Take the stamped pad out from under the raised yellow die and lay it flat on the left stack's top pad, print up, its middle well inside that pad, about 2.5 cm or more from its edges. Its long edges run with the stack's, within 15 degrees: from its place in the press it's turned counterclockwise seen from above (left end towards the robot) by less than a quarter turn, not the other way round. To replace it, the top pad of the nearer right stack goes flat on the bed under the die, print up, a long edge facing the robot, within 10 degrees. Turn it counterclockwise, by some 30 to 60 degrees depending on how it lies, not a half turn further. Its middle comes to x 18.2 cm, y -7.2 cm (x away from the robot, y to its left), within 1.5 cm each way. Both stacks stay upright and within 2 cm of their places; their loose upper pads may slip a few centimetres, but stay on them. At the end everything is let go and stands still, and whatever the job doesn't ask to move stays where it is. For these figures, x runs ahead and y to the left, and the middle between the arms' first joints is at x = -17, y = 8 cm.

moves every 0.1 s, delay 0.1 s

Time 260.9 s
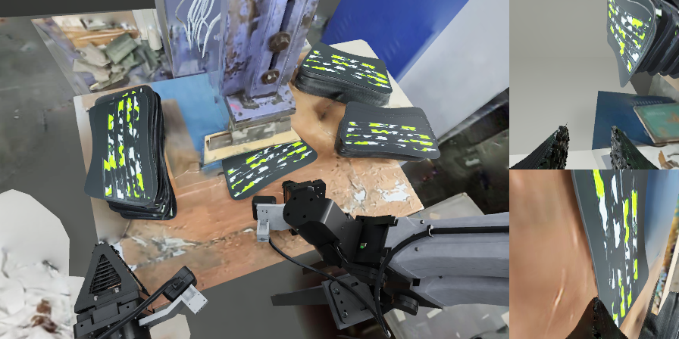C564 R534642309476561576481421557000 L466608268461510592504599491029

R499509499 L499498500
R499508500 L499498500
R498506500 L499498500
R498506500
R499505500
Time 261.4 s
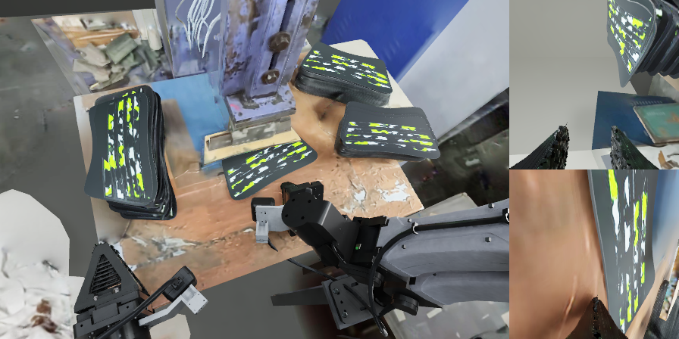C564 R534644309476560576481420557000 L466608268461510592504599491029

R500504499
R501504499
R501505499
R501505499
R501504499
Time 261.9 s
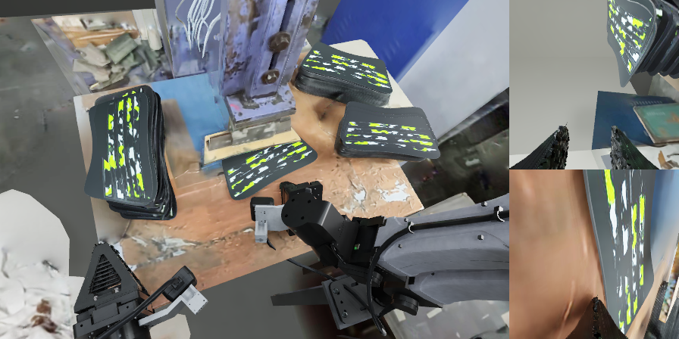C564 R533644309475560576481420557000 L466608268461510592504599491029

R502504498
R503504498
R503504498
R503504498
R503504498
R503504498
R498502502
R494500506
R490500508
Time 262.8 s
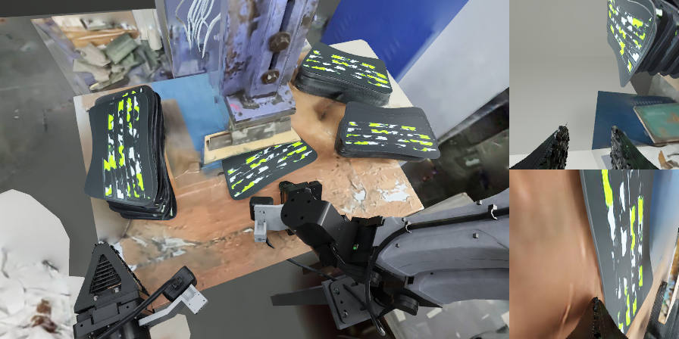C564 R533644310476560577482420557000 L466608268461510592504599491029

R487500508
R485499507
R483499507
R486500505
R485500505
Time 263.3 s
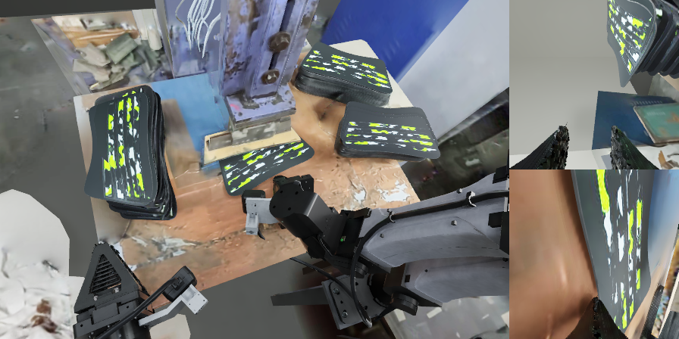C564 R529644313478560577480420557000 L466608268461510592504599491029

R486500504
R484499505
R486499504
R486500504
R486499504
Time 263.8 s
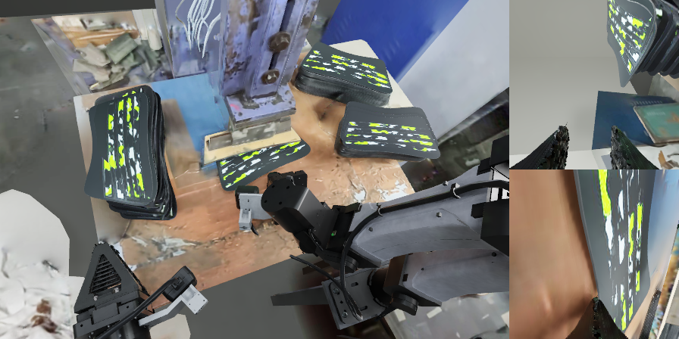C564 R527644314479560577480420557000 L466608268461510592504599491029

R484499505
R486500504
R488500503
R490500501
R490500501
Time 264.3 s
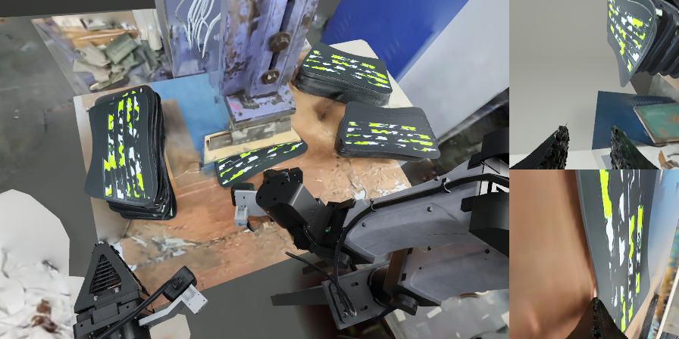C564 R525644315479560577480420557000 L466608268461510592504599491029

R490500501
R492500500
R493500499
R493500499
R493500499
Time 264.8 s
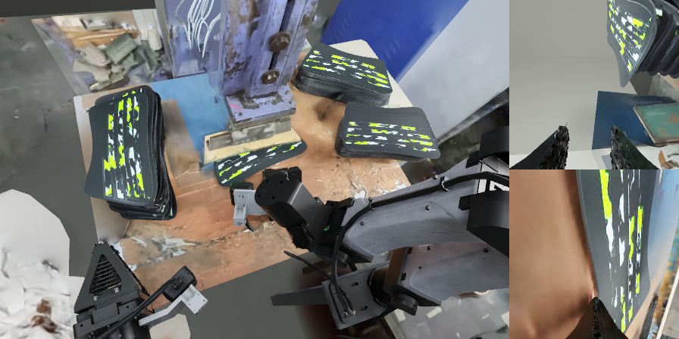C564 R525644316479560577480420557000 L466608268461510592504599491029

R494500499
R496500499
hold
hold
hold
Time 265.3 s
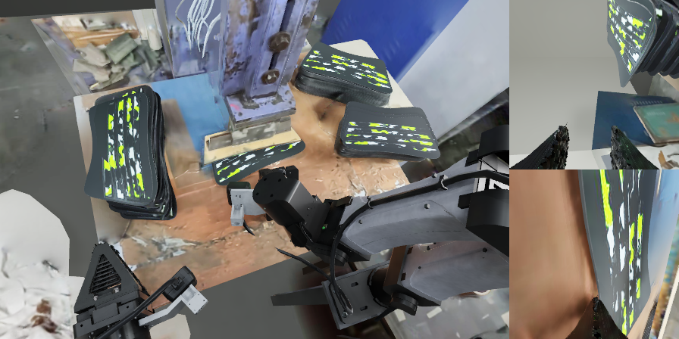C564 R523644315476561576480421558000 L466608268461510592504599491029

R502497493
R504495487
R491494481500497500500
R479493477501495500500
R481492484502497501500
R477493487502498501500
R477494491503499502500
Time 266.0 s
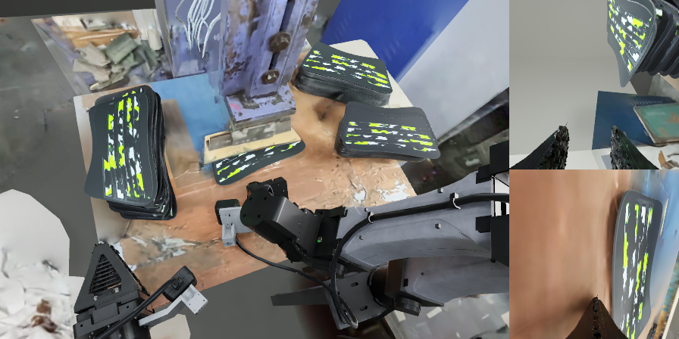C564 R516644306469564570472423558000 L466608268461510592504599491029

R479493494504500502500
R487497500504502502500
R494500506504504502500
R497500507504505502500
R501499505503504502500
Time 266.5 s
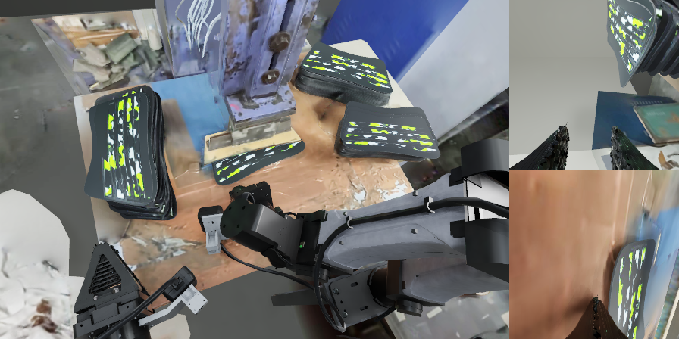C564 R508644305466563570471422555000 L466608268461510592504599491029

R500499506503504501500
R497499507502504501500
R494499509502503501500
R493499509502503500500
R497499508502503500500
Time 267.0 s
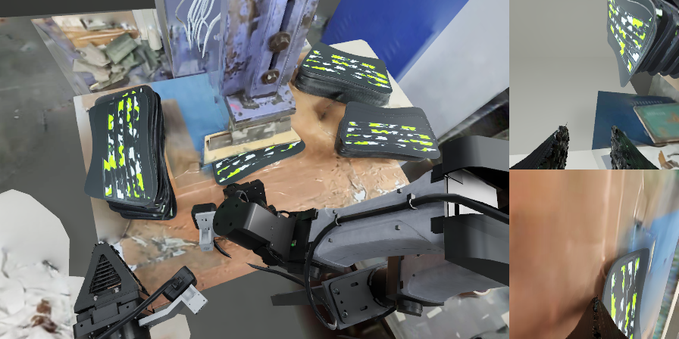C564 R505644306466562571472421555000 L466608268461510592504599491029

R498499508502503500500
R499499509502502500500
R498499509
R497499510502502500500
R496499510502502500500
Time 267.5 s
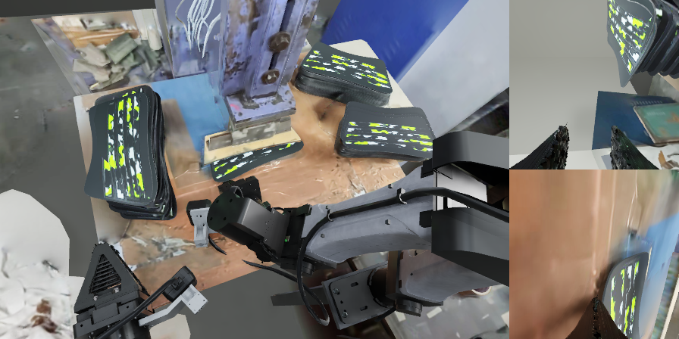C564 R503644307466562571472421555000 L466608268461510592504599491029

R497499510502503500500
R499499508502503500500
R501499506502503499500
R503499505502502499500
R503499505502502499500
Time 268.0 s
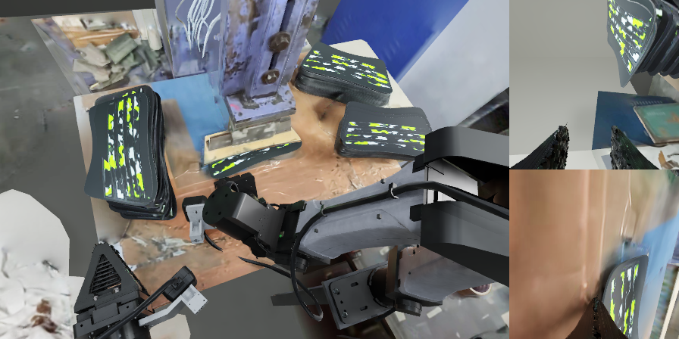C564 R502644309466562571472421555000 L466608268461510592504599491029

R503499505502502499500
R503499505502503500500
R503499505502503500500
R503499504502502500500
R503500504
R503500503
R503500503
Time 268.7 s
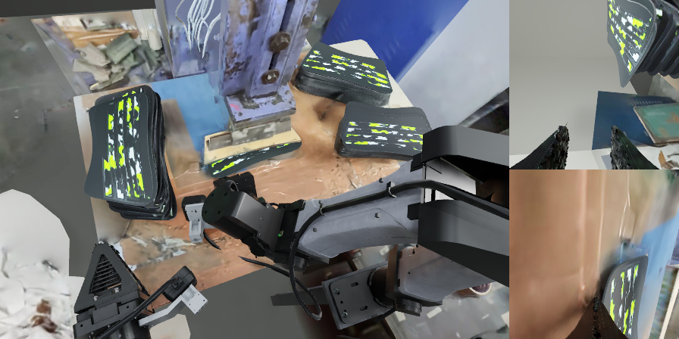C564 R502644309466561571473421555000 L466608268461510592504599491029

R503500502
R503500502
R503500501
R503500501
R503500501
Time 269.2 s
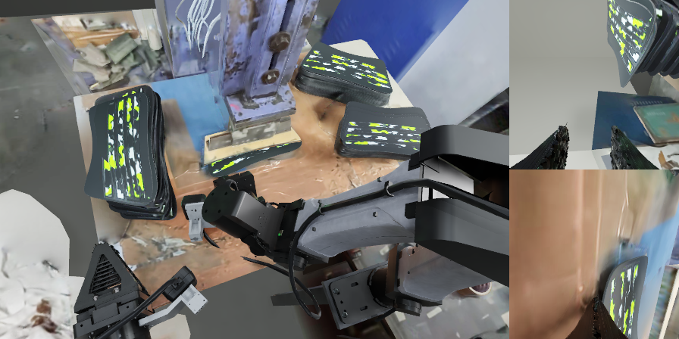C564 R502644310466561572473421555000 L466608268461510592504599491029

R503500500
R503500500
R503500500
R503500500
R502500500
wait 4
R499500501
R497500503
R496500506
R495500508
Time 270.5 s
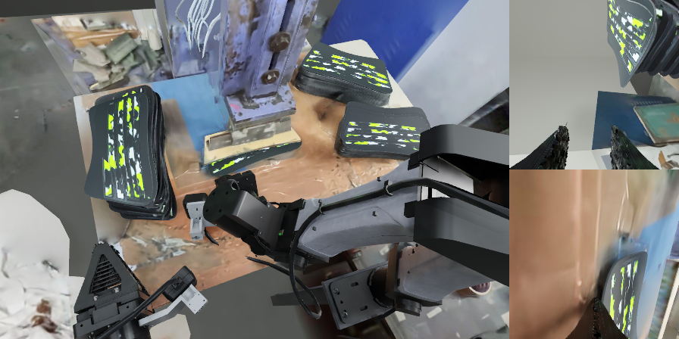C564 R503644310468561573473421554000 L466608268461510592504599491029

R494500507
R493500504
R492500502
R492501501
R492500501
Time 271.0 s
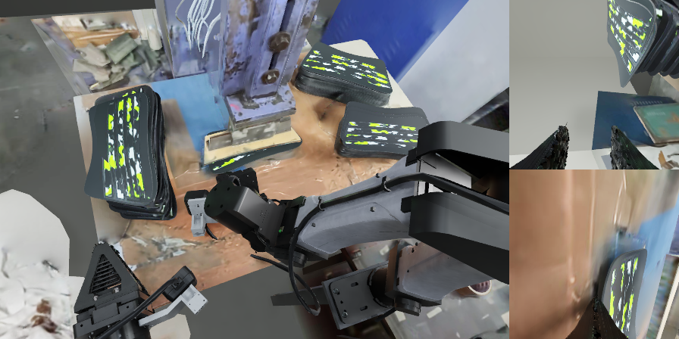C564 R503644312468560573473420554000 L466608268461510592504599491029

R492500501
R493500501
R494500500
R495500499
R496500498
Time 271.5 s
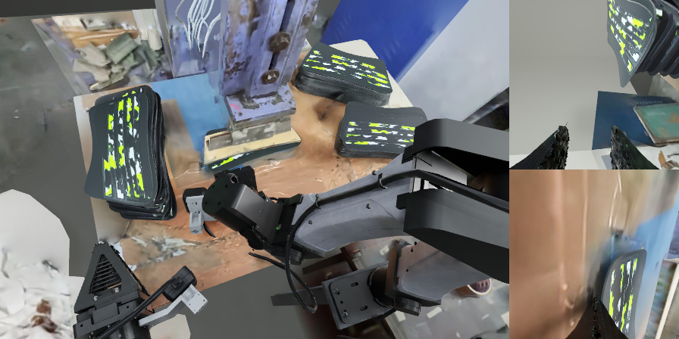C564 R502644313469560574473420554000 L466608268461510592504599491029

R497500498
R497500498
R497500498
R497500498
R497500498
R498500499
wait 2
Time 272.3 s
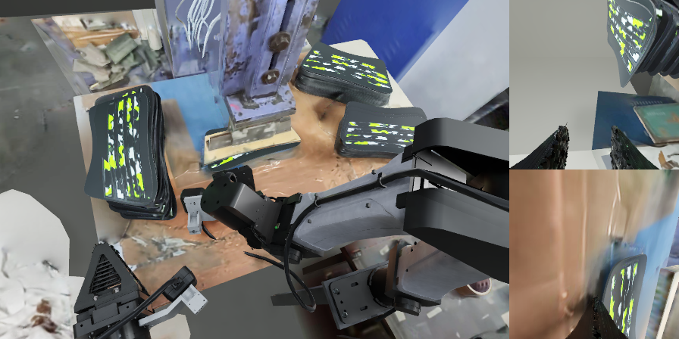C564 R501644312467561572473421555000 L466608268461510592504599491029

hold
R505496493
R509491486
R520485484497504500500
R531480483495507502500
R540475492492513505500
R546475499490516506500
R543481501490516505500
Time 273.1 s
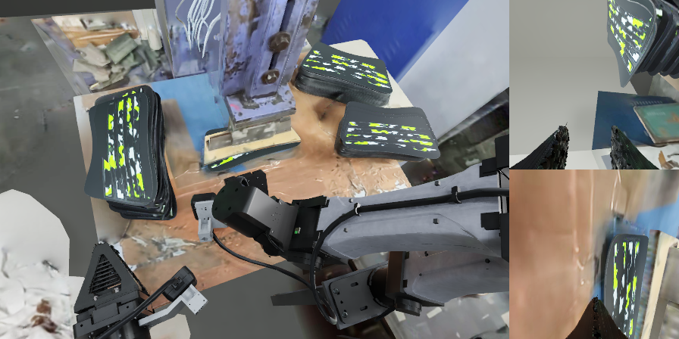C564 R509638307468567568477426563000 L466608268461510592504599491029

R547485503489517504500
R549487500488517503500
R546488500489515503500
R546486500488516504500
R547486501487516504500
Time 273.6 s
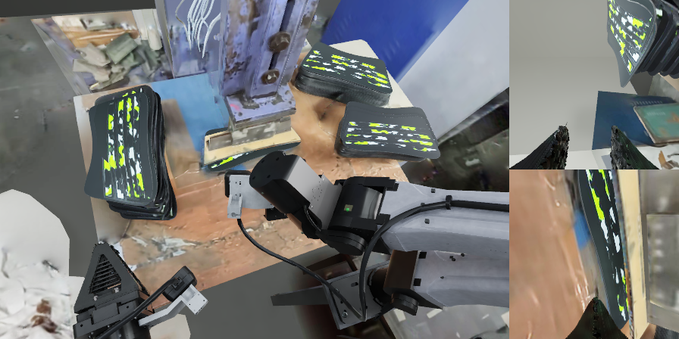C564 R524631309477575561494436577000 L466608268461510592504599491029

R541486501489514504500
R538483502488515506500
R537480504487515507500
R528482505491513506500
R529482505490513506500
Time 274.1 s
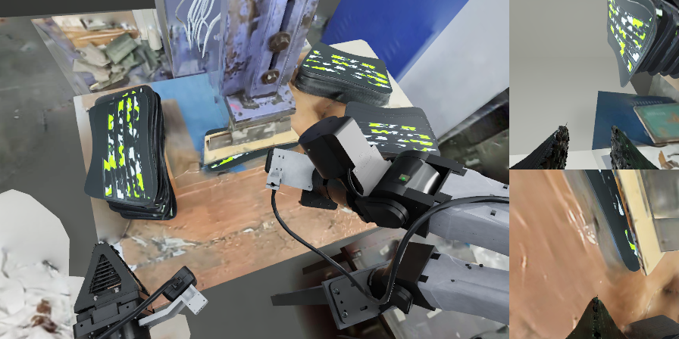C564 R541628312486585551515451586000 L466608268461510592504599491029

R531485504488513506500
R526485506492511506500
R526484506492510506500
R528484506490509506500
R524484507493508505500
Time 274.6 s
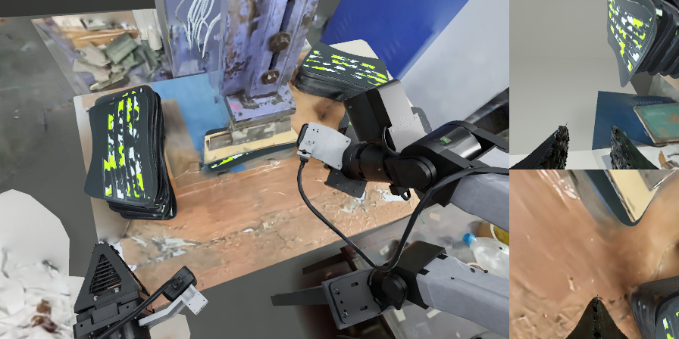C564 R553625314488592537535469588000 L466608268461510592504599491029

R519486510491508505500
R517490510488509505500
R515491516485513506500
R509491517485515506500
R499493516485515507500
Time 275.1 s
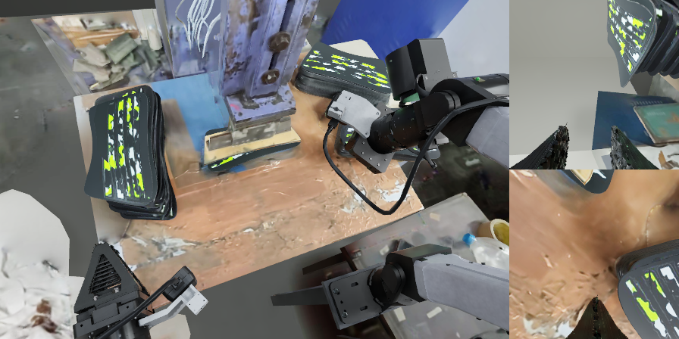C564 R560622322486596523551487585000 L466608268461510592504599491029

R495494516484517507500
R493495518483520507500
R491496518482521507500
R491496518482522506500
R491496516481522506500
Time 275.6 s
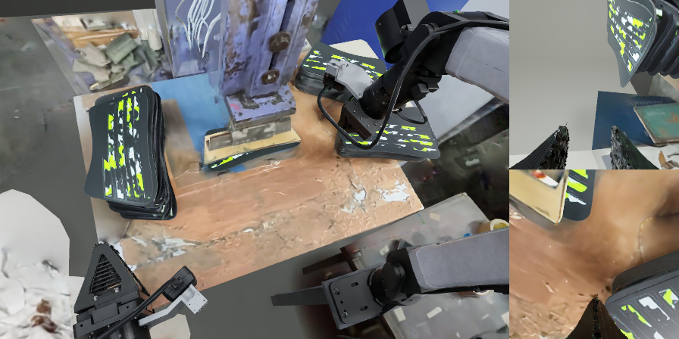C564 R556622332480598505568510573000 L466608268461510592504599491029

R490496517481522506500
R489497517480522506500
R485498520483517504500
R482499522487513503500
R480499523490510501500
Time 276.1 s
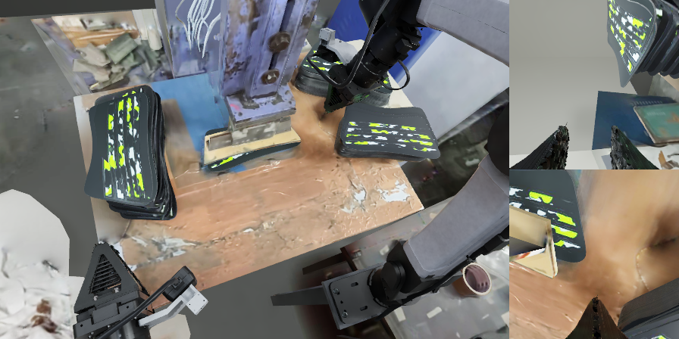C564 R550623345472596492580528553000 L466608268461510592504599491029

R478500524491508501500
R474501525491507500500
R474502524491506500500
R470507516491506500500
R467511508492505499500
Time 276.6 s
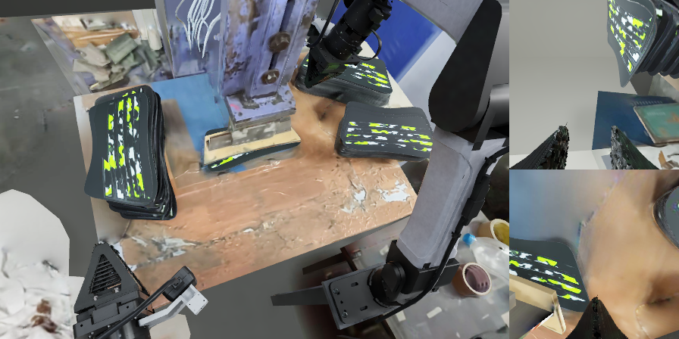C564 R540626360468594489583533545000 L466608268461510592504599491029

R475508497492504499500
R475510491494503498500
R477511488496503498500
R482510490497502498500
R482515491498502498500
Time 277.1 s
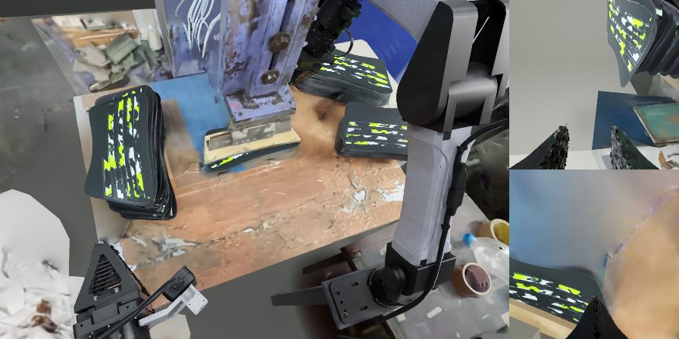C564 R530630359468593484584536542000 L466608268461510592504599491029

R486517494
R488519495
R490516497
R492515498
R494516498
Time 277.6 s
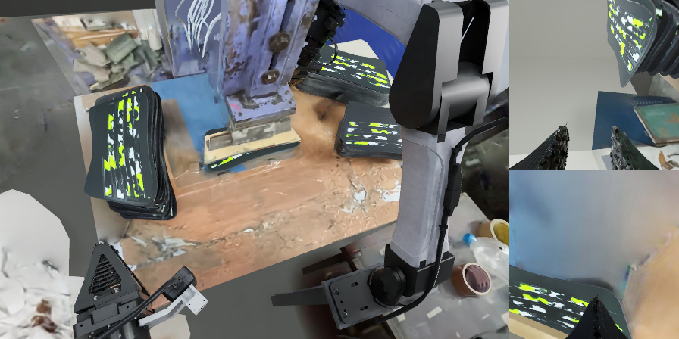C564 R526633358468593485584536541000 L466608268461510592504599491029

R496517496
R496517496
R496516496
R495515496
R496513496
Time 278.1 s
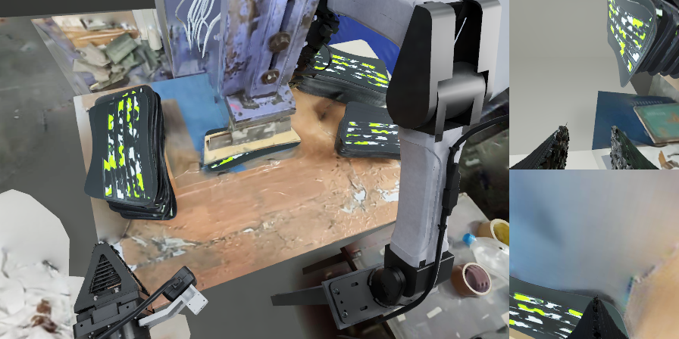C564 R525637358468593485584536540000 L466608268461510592504599491029

R497510496
R498509497
R499508496
R499508496
R499508496
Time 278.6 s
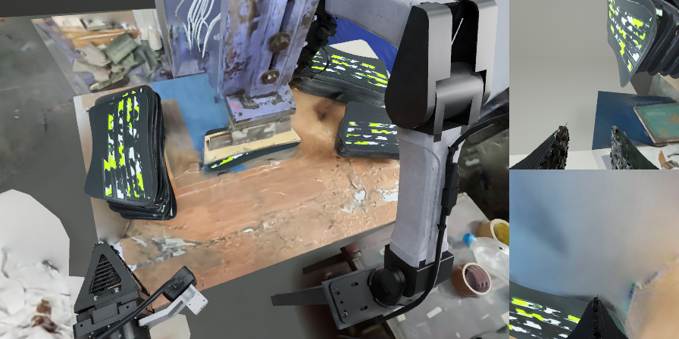C564 R524638358468593485584536540000 L466608268461510592504599491029

R499506496
R500504497
R501502499
R502501501
R502500501
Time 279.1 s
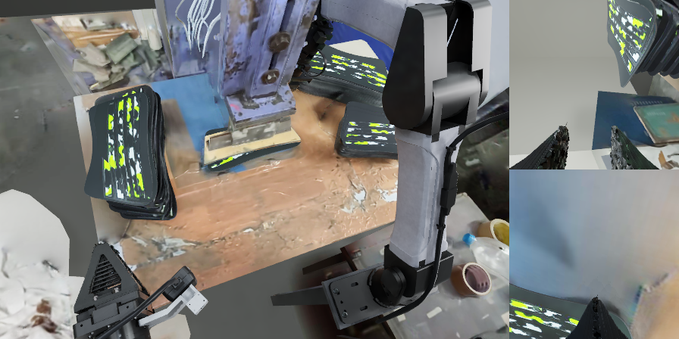C564 R524639356468593484585536540000 L466608268461510592504599491029

R502500501
hold
hold
hold
hold
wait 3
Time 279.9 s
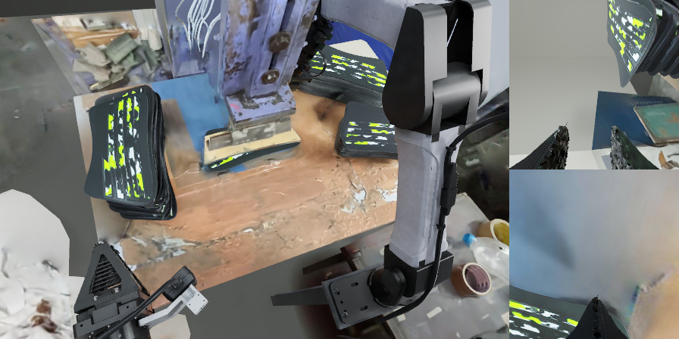C564 R524640356469594484585535540000 L466608268461510592504599491029

R499504501
R497508503
R497509503
R497509503
R497507504
R497505503
R497507502
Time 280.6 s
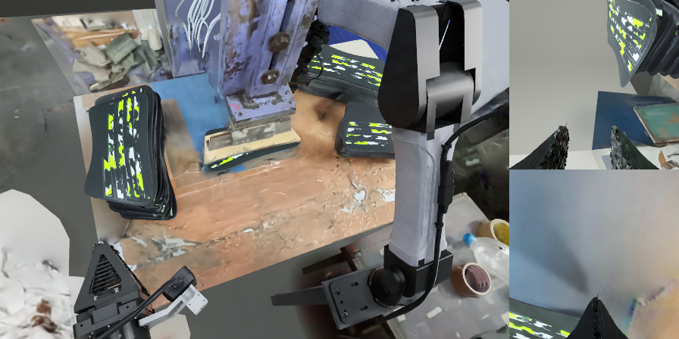C564 R524643357469594484585535540000 L466608268461510592504599491029

R498509500
R498509499
R499508498
R498505499
R498504499
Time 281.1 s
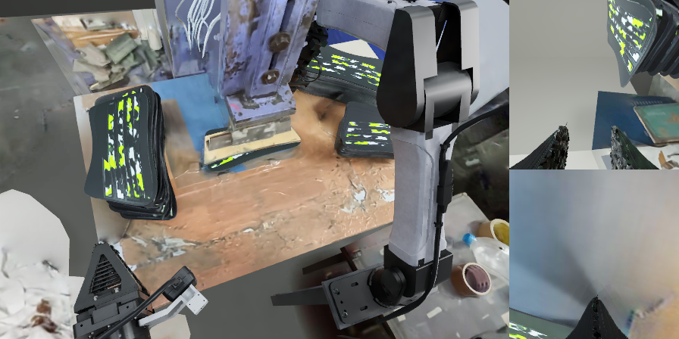C564 R524645357469594484585535540000 L466608268461510592504599491029

R498504499
R498504499
R498504499
R498504499
R498504499
R498504499
R498504499
R498504499
R498504499
R499504499
R499502497
R500500495
R501500491
R502500489
R502501489
R503501486
R504501484497499499500
R504500482496499499500
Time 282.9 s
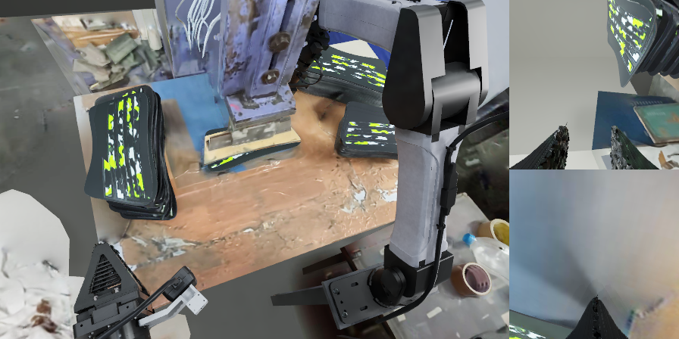C564 R524645357468594488585534541000 L466608268461510592504599491029

R504500482495499499500
R504501483495499498500
R504501484495499498500
R504500484495499498500
R504500484495499498500
R504501484495499498500
R504501484495499498500
R504501484495499498500
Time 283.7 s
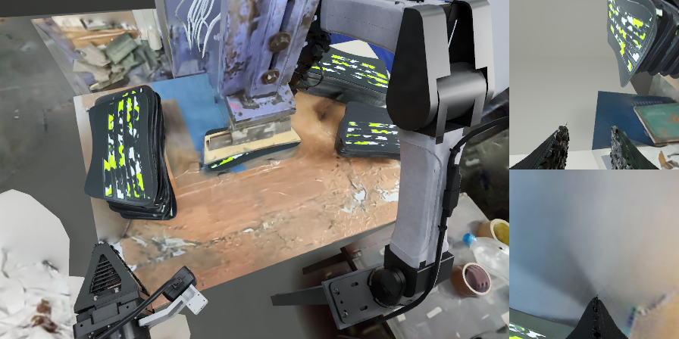C564 R524645357467594488584535541000 L466608268461510592504599491029

R504501484495499498500
R504500484495499498500
R504500484494499498500
R504501484494499498500
R504500484494499498500
R502500491495500498500
R501499498495500498500
R499499505496500498500
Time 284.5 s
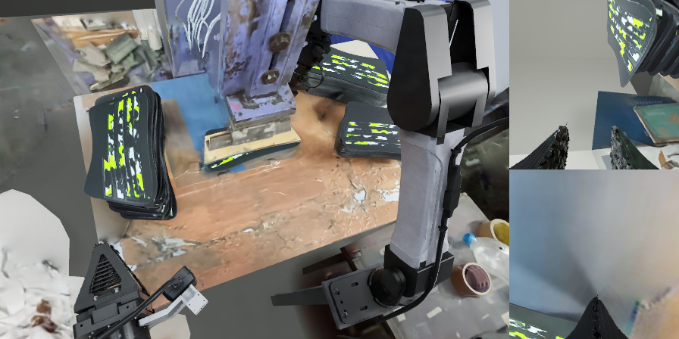C564 R524645354468594485585535540000 L466608268461510592504599491029

R498498509
R499498509
R500498507
R500498504
R501498502
R502499499
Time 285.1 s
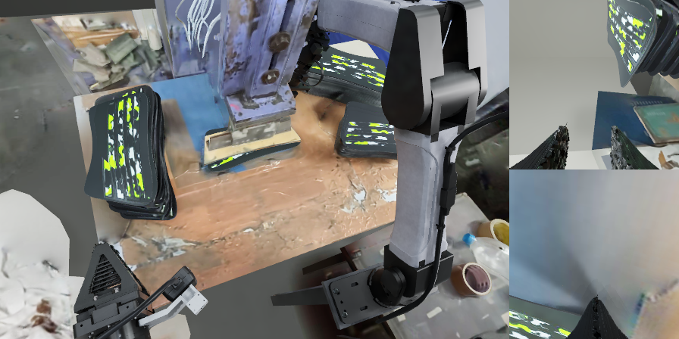C564 R524645354469593482585535539000 L466608268461510592504599491029

R502499499
R503499497
R504499494
R504499495
R503498495
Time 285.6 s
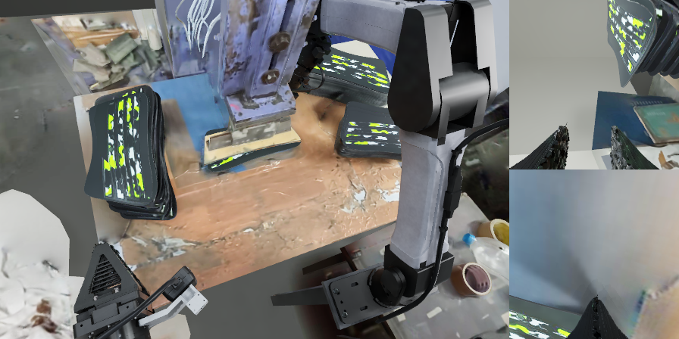C564 R525644353468594485584535540000 L466608268461510592504599491029

R503499496
R503499496
R503499496
R503498496
R503498496
R503499496
R503499497
R503499497
R502499498
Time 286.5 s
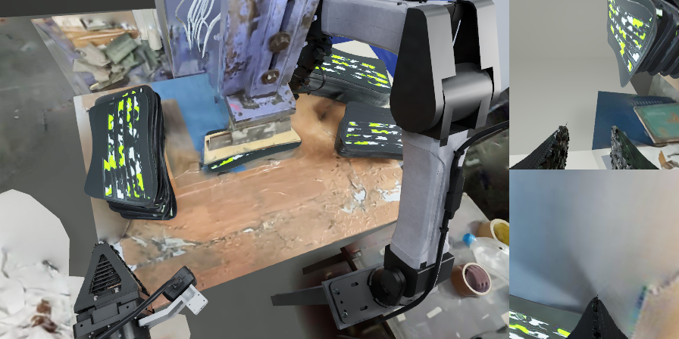C564 R525644353468594484585535540000 L466608268461510592504599491029

R502499498
R502499498
R502499498
R502499498
R501499499
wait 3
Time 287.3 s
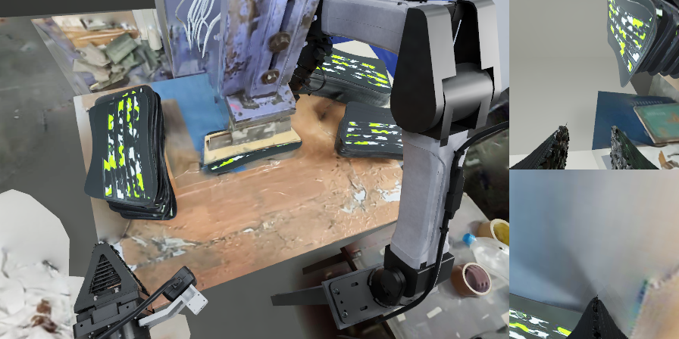C564 R525644352469594483585535540000 L466608268461510592504599491029

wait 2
R500499502
R500499502
R500499500
R501499498
R501499495
R501500494
R500500498
R498500501
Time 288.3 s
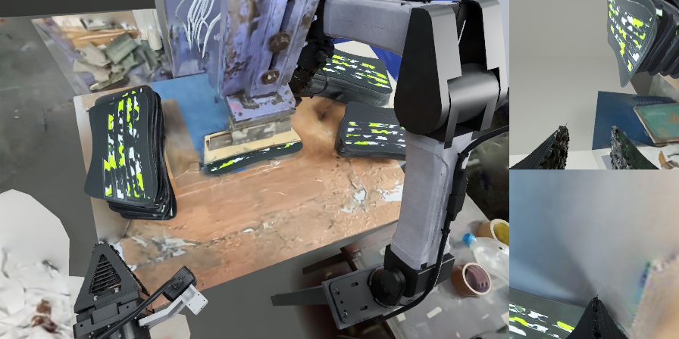C564 R527644349470594482585535539000 L466608268461510592504599491029

R497500504503500502500
R497500504503500502500
R497500504503500502500
R497500505503500502500
R497500505503500502500
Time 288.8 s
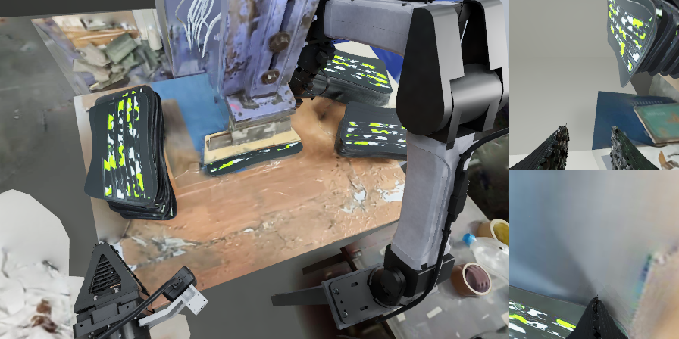C564 R527644349470594482585535539000 L466608268461510592504599491029

R497500505503500502500
R497500505
R497500505
R497499505
R497499505
